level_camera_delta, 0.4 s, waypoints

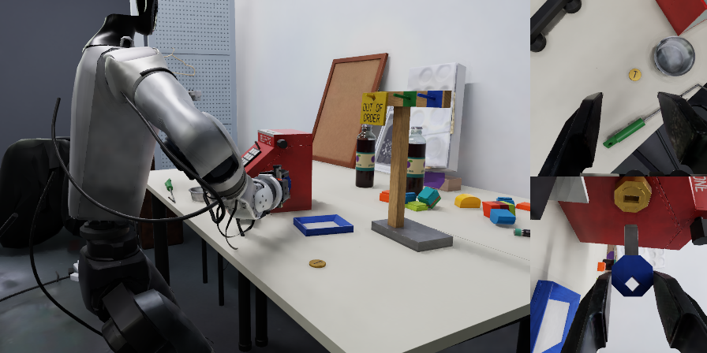R 40 174 822, 41 5 91, -4 -100 7, 34. L -206 107 1154, 54 82 -17, -27 -2 -96, 48. Camera 259, 0 19 98, 100 1 0

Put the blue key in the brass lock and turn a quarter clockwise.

R479506502508517506466 L500500500500500500501
